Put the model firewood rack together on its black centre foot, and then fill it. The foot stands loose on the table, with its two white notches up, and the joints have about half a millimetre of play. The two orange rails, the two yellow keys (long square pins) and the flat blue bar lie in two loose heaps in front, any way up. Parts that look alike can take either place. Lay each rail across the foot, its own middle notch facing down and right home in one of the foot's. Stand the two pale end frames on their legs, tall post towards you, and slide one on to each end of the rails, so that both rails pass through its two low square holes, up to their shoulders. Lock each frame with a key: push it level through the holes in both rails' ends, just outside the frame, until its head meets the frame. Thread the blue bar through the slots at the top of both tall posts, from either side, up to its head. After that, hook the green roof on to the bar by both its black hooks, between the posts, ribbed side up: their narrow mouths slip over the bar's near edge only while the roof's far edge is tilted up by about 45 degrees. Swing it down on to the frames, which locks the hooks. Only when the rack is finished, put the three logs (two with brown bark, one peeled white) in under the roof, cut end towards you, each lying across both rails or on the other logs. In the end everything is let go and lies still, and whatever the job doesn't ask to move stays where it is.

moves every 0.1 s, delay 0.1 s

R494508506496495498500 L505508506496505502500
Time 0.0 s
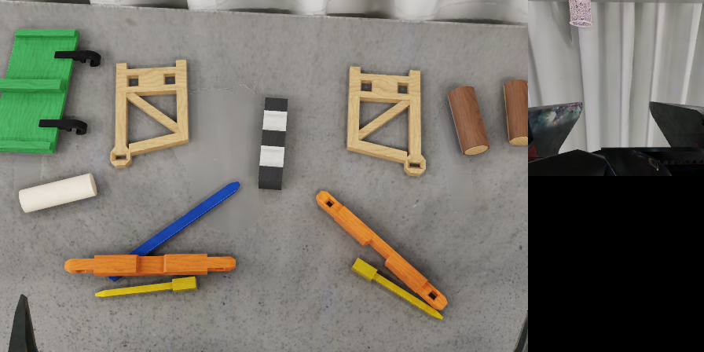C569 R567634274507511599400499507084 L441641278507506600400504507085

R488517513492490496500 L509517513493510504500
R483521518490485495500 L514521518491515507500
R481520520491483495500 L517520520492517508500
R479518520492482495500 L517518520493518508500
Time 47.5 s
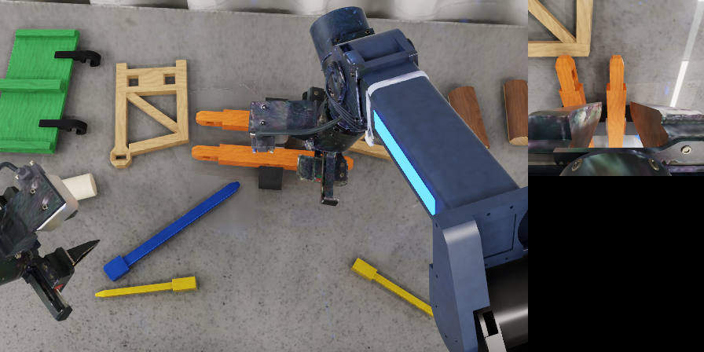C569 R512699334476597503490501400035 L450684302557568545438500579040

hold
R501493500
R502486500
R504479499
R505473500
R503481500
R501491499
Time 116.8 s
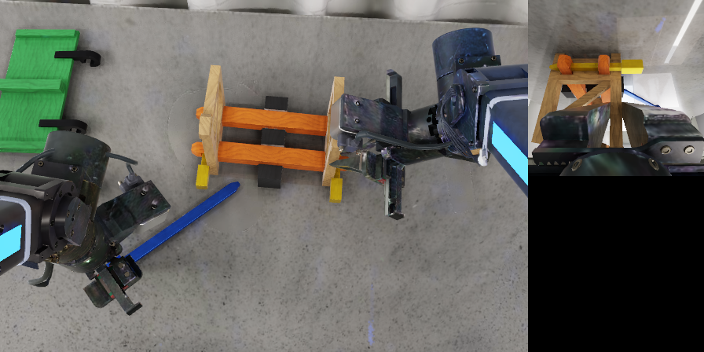C569 R520687329431572508489501401014 L450702295507600505439501580042

hold
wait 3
L501506500
L501511501
L501513501500500499500
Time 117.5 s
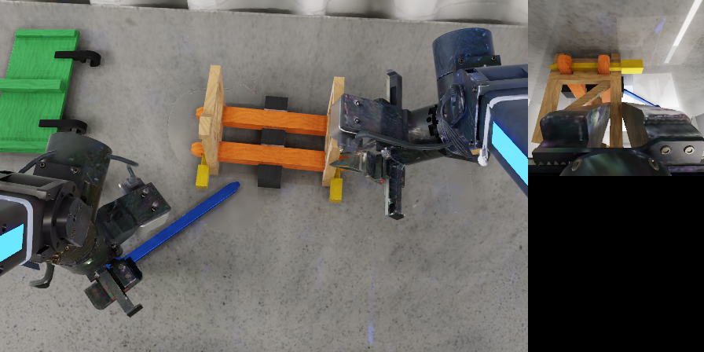C569 R520687329431572508489501401014 L450704294507600504439501579042

L501508501
L501506501
L501507501
L501509500
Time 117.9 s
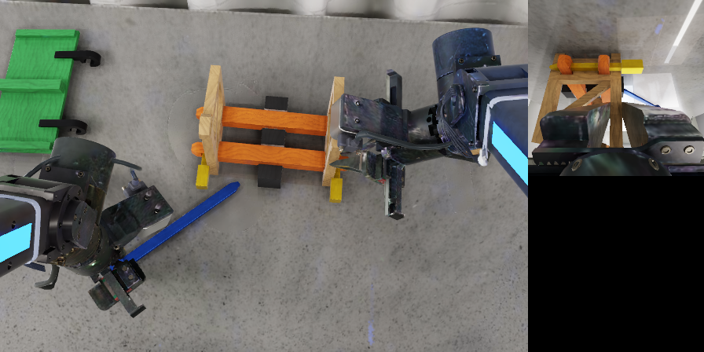C569 R520687329431572508489501401014 L450707295507600504439501579042

L501508500
L501508500
L501506500
L501503499
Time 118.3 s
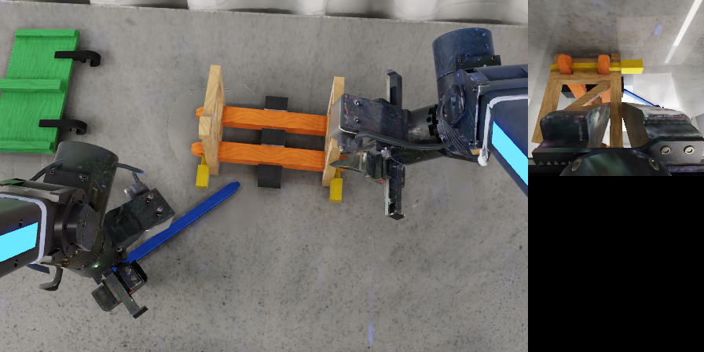C569 R520687329431572508489501401014 L450710295507600504439501579042

hold
hold
hold
L500501499500501499460
L500500499500501499460
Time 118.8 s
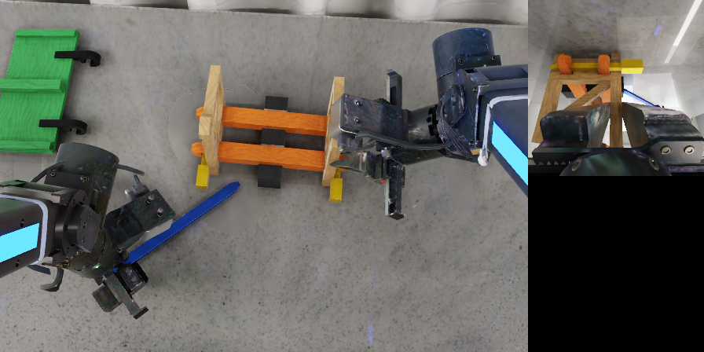C569 R520687329431572508489501401014 L450710295508600504439502579035

L500500500500500500473
L500500500500500500480
L500500500500500500480
L500500500500500500480
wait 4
L498491497
L496482495500502500490
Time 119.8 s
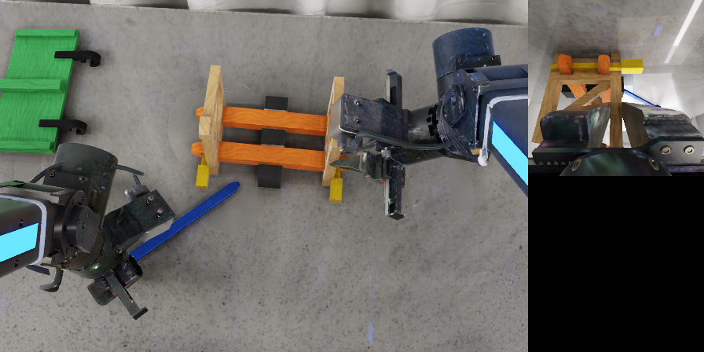C569 R520687329431572508489501401014 L450710295508600504439502580022

L486470498500507501490
L476464501500511501490
L466461507500517501490
L462461513500521501490
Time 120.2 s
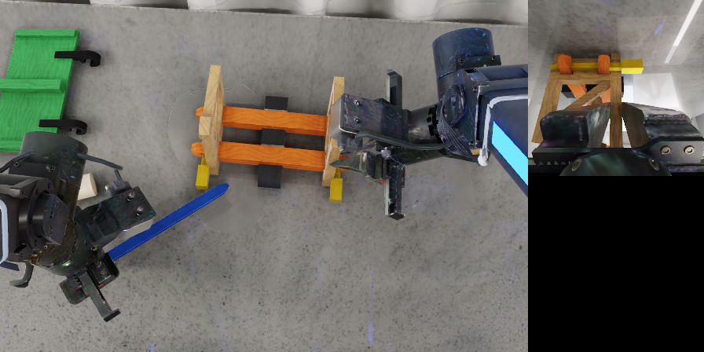C569 R520687329431572508489501401014 L444700294508600503447502584022

L463463521500523500490
L466464526500524500490
L476472528499522500490
L484480526498519500490
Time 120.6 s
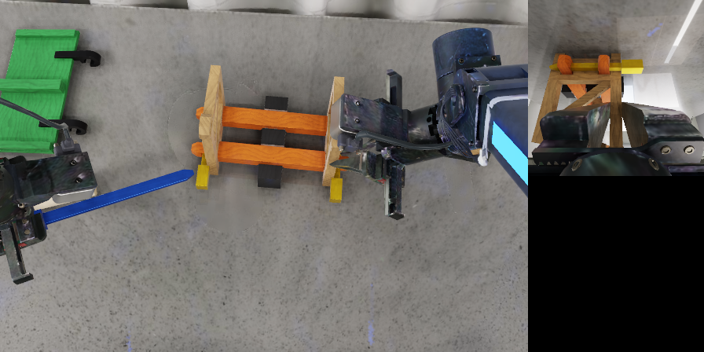C569 R520687329431572508489501401014 L429686306507600503470499595022

L489484524498517499490
L492485528498515499490
L496486531498514499490
L500489529498513499490
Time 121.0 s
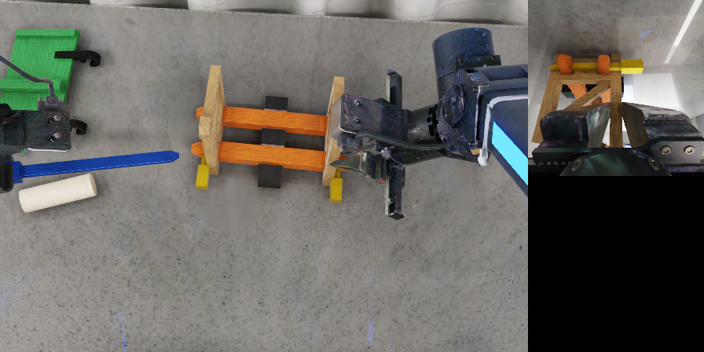C569 R520687330431572508489501401014 L424679319507600502489499599022

L502493516498510499490
L505495512498508499490
L506496513498507499490
L506497515499506499490
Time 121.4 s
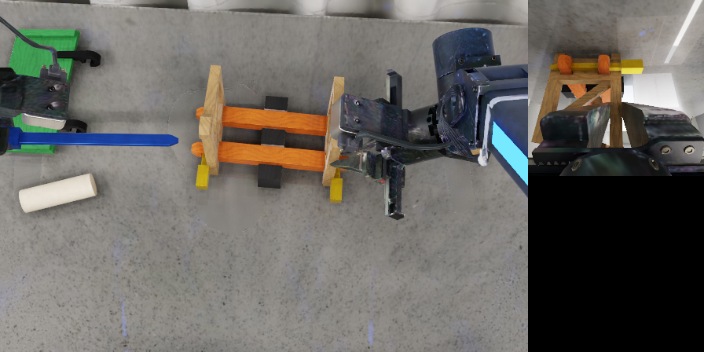C569 R520687330431572508489501401014 L424677328506600500501500600022

L506498511499505499490
L505498508499504499490
L505498506499503499490
L504498505498503499490
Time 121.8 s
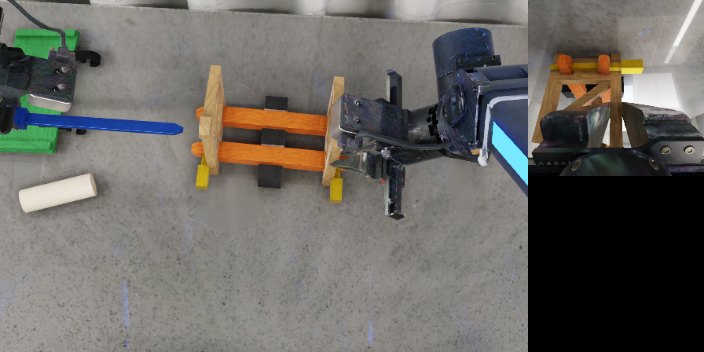C569 R520687330431572508489501401014 L425676334506600500506499600022

L504499505498503499490
L505499504499503499490
L505499504499503499490
L504499503
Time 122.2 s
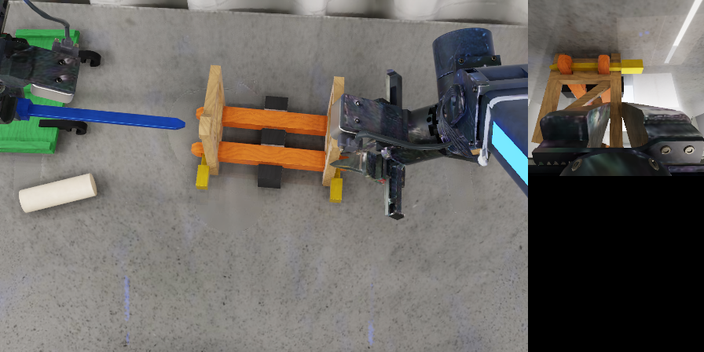C569 R520687330431572508489501401014 L426676336506600500509500600022

L503500499
L502500497
L502500498
L502500498
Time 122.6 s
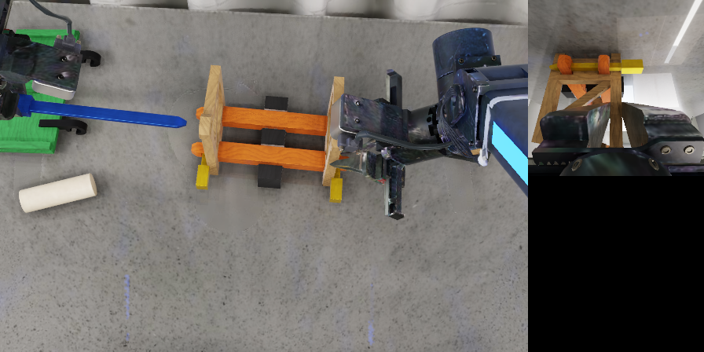C569 R520687330431572508489501401014 L426676337506600500510500600022

L502500499
L502499499
hold
hold
hold
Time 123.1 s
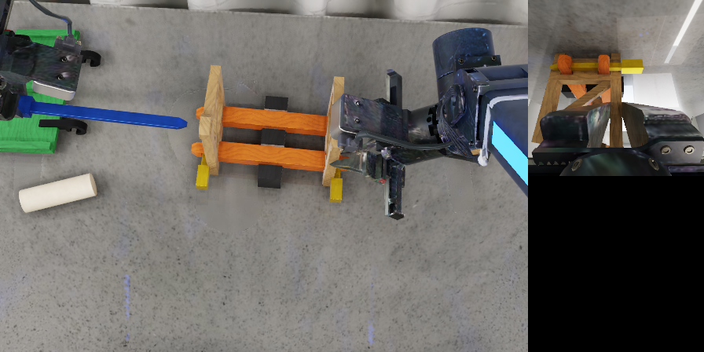C569 R520687330431572508489501401014 L427675337507600499510500599022

hold
R499500500500500499490 L504501499499500500490
R498500500500500497490 L507501498498500501490
R498500500500500496490 L510501498
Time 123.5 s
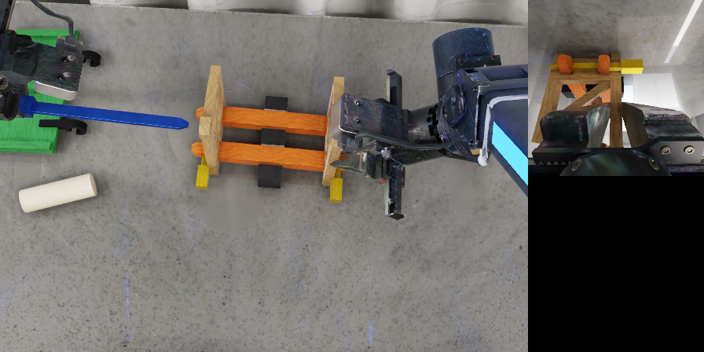C569 R520687330432572508489501401014 L428676337507600498511501599022

R499500501499500495490 L509501498
R500500501499500497490 L507501499499498501490
L507500499
L507500499
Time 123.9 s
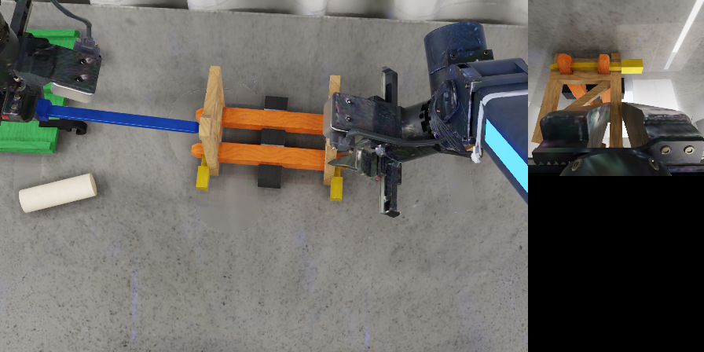C569 R520686330435576508489501401014 L432676336507600497511503599022

L507501499
L506500499
L505499499
L506500500
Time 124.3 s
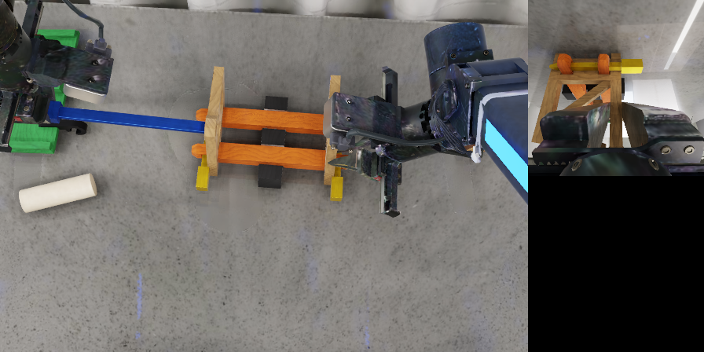C569 R520687330435576508489501401014 L435677335508600496510503599022

L506500500
L503499500500499501490
L503499500
L504499500
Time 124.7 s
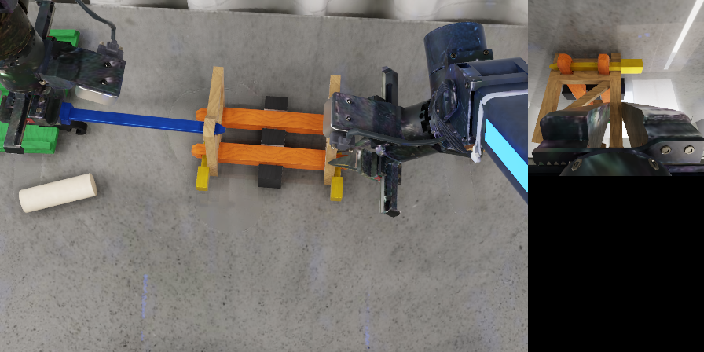C569 R520687330435576508489501401014 L438677335508600496510503599022

L503500500
hold
hold
hold
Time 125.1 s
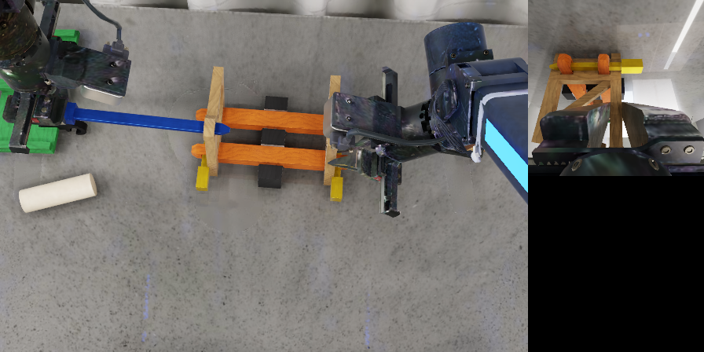C569 R520687330435575508489501401014 L439677335507600496510503599022

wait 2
L509500499501500500490
L519501498
L529501499501500499490
L534500499
L534500498
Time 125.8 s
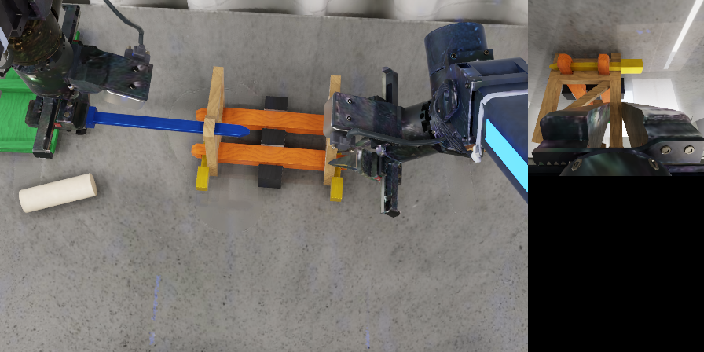C569 R520686330435575508489501401014 L446678334508600496510503599022

L534500497500500498490
L535499498
L535499498
L532500497
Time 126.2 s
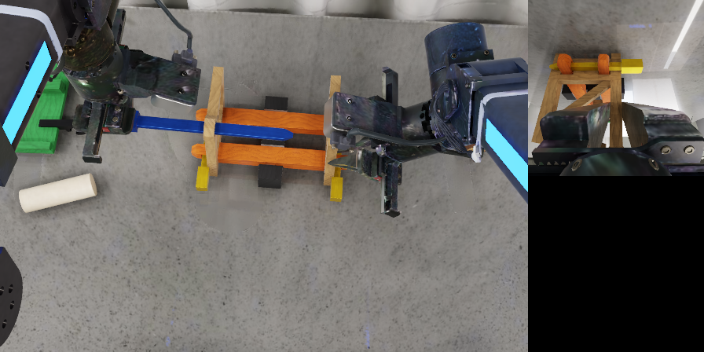C569 R520686330435575508489501401014 L458678333508600496510503599022

L529500497
L521500499
L516500499
L513500499
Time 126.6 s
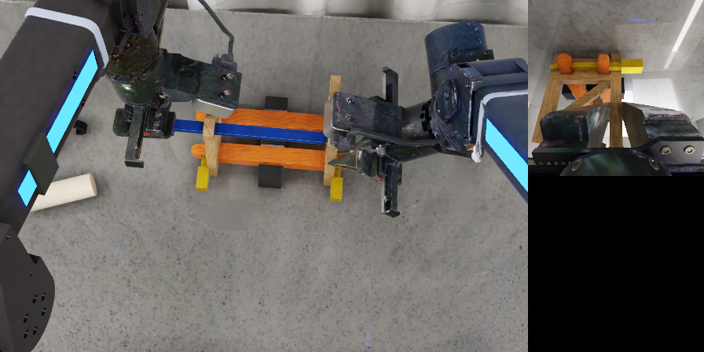C569 R520686330435575508489501401014 L467678332509600496510503599022

L514500499
L516500499
L517500499
L517500498
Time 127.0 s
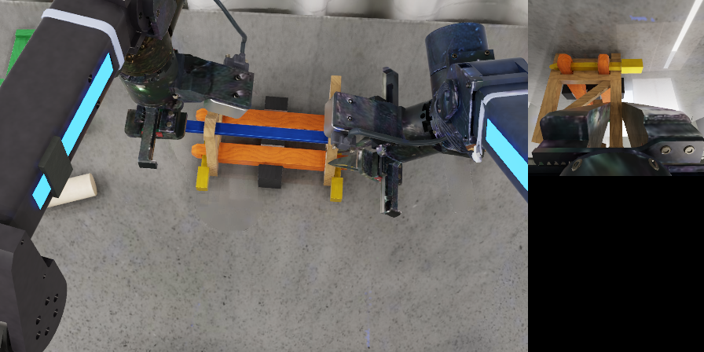C569 R520686330435575508489501401014 L470678332508600496509503600022

L517501498
L513501499
L512500499
L513500499
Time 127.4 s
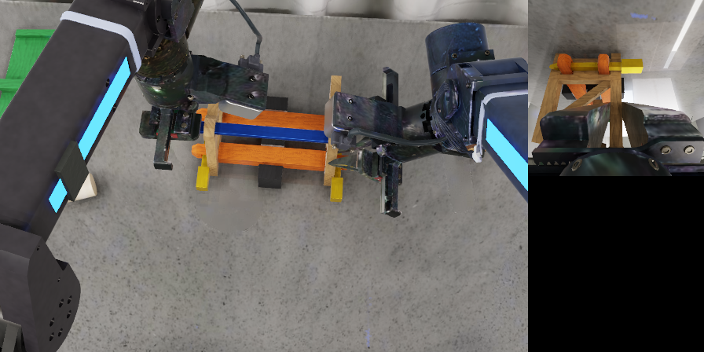C569 R520686330435575508489500401014 L474678332508600496509503600022

L513501499
L510501499
L508501499
L505500499
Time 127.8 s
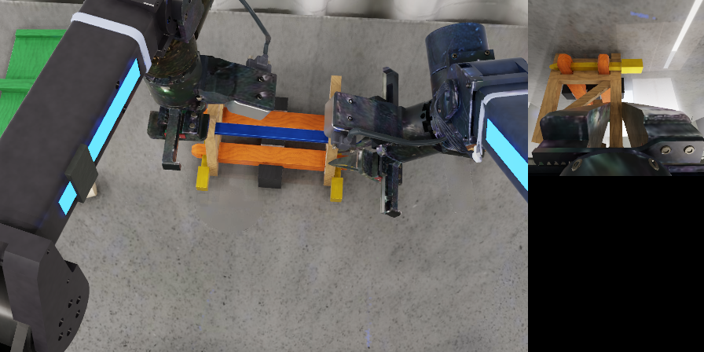C569 R520686330435575508489500401014 L475678332508600496509503600022

L503500499
L503501499
L503501499
L504501499
